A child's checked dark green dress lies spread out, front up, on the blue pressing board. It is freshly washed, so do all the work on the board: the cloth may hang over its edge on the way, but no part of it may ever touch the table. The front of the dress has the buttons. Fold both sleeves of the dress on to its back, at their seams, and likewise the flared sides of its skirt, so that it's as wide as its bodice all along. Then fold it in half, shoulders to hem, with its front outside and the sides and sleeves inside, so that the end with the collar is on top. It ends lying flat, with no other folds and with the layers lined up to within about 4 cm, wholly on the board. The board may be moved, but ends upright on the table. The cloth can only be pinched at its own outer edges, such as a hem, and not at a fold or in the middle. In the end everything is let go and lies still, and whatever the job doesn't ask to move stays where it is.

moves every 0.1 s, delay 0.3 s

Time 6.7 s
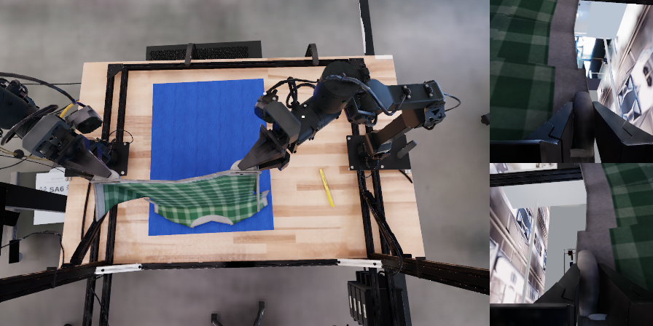C576 R498616276419497441502600492012 L445615273585502447504400503012

hold
hold
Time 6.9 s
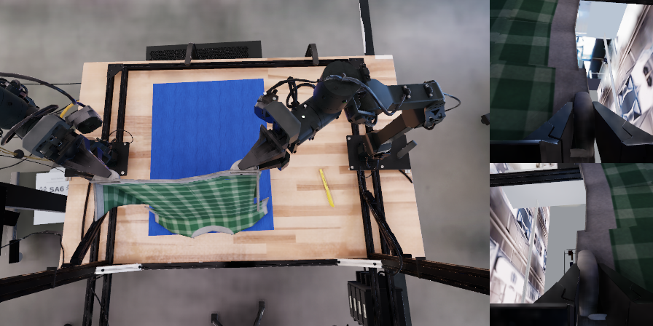C576 R498616276419497441502600492012 L446615273585502447504400503012

hold
hold
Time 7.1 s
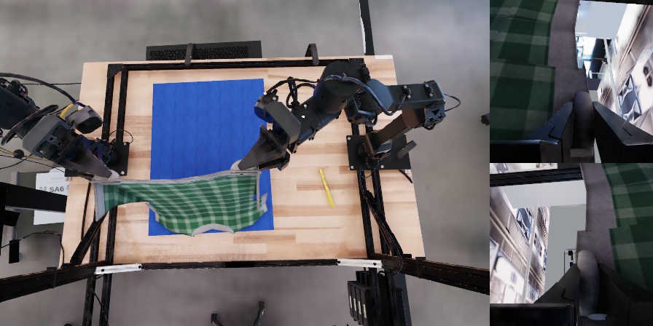C576 R498616276419497441502600492012 L446615273585502447504400503012

hold
hold
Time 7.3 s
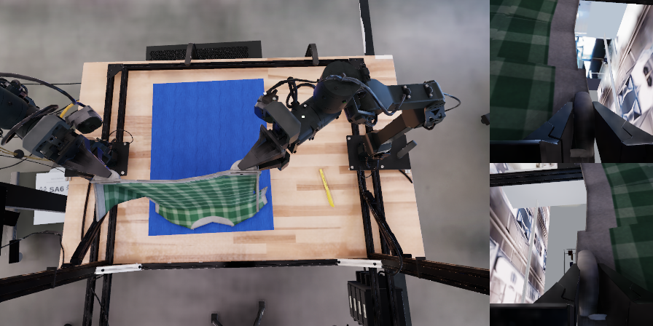C576 R498616276420497441502600492012 L446615273585502447504400503012

hold
hold
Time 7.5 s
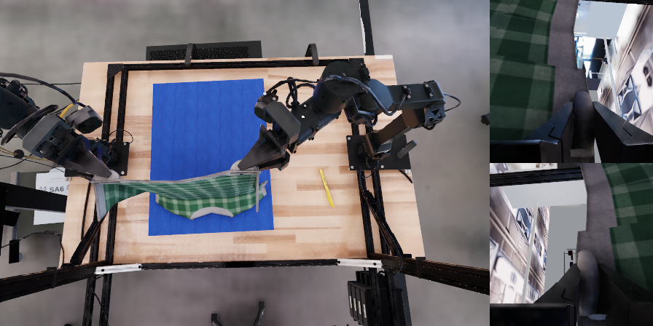C576 R498616276420497441502600492012 L446615273585502447504400503012

hold
hold
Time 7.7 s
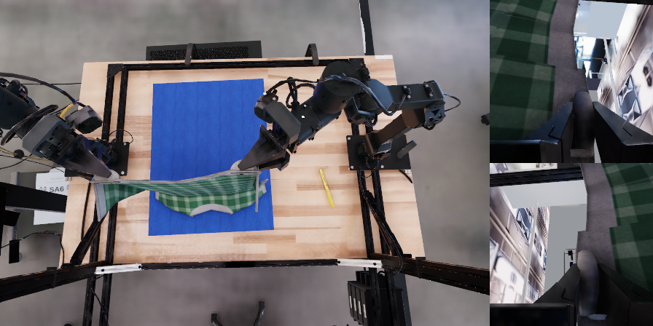C576 R498616276420497441502600492012 L445615273585502447504400503012

hold
hold
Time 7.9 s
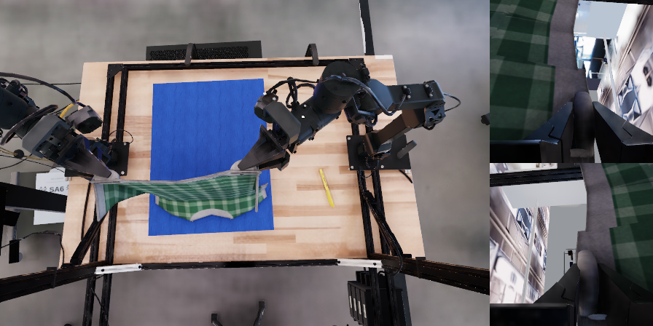C576 R498616276420497441502600492012 L445615273585502447504400503012

hold
hold
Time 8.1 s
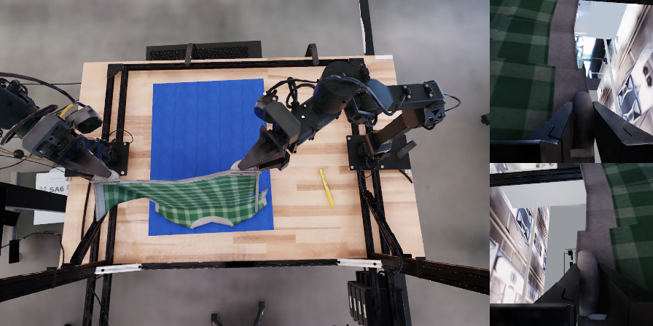C576 R498616276420497441502600492012 L445615273585502447504400503012

hold
hold
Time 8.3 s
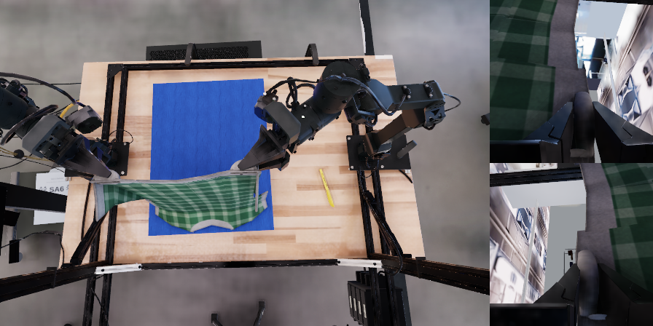C576 R498616276420497441502600492012 L445615273585502447504400503012

hold
hold
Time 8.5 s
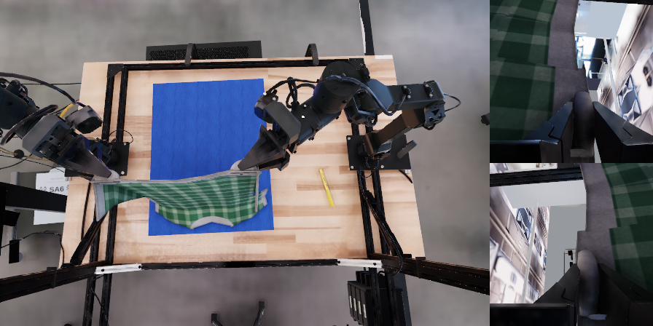C576 R498616276420497441502600492012 L445615273585502447504400503012

hold
hold
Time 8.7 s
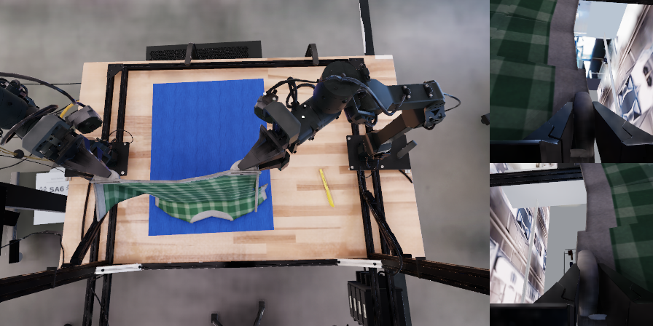C576 R498616276420497441502600492012 L445615273585502447504400503012

hold
hold
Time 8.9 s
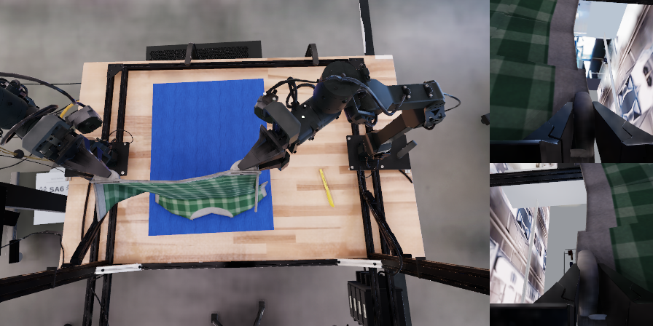C576 R498616276420497441502600492012 L445615273585502447504400503012

hold
hold
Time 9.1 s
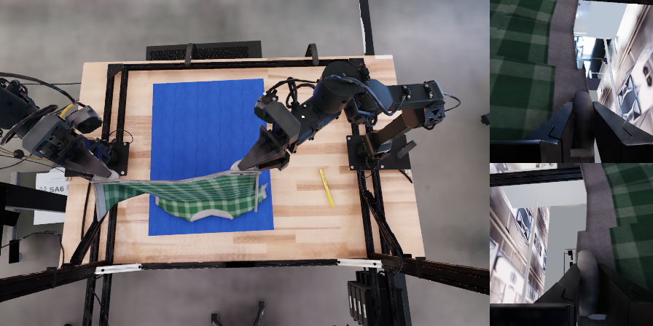C576 R498616276420497441502600492012 L445615273585502447504400503012

hold
hold
